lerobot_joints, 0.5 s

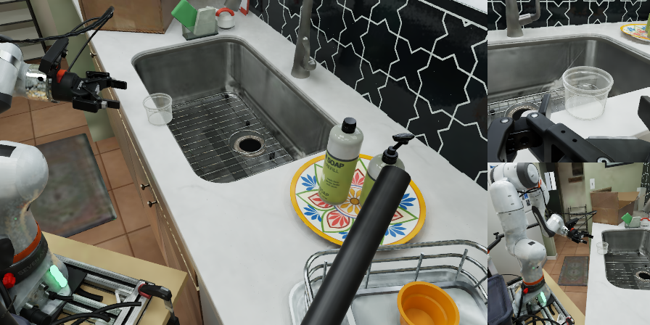R joints 18 -2 16 -149 -73 93 -31, 20 417 336, 92 35 -19, 36 -93 0, 88. Camera 592 -307 884, -24 71 -67, 95 32 0
{"j1.pos": 18.0, "j2.pos": -2.2, "j3.pos": 16.4, "j4.pos": -149.4, "j5.pos": -72.9, "j6.pos": 92.9, "j7.pos": -31.4, "grip.pos": 100}

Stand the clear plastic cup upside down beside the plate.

{"j1.pos": 13.7, "j2.pos": 1.5, "j3.pos": 12.3, "j4.pos": -150.6, "j5.pos": -80.7, "j6.pos": 97.4, "j7.pos": -27.3, "grip.pos": 100}
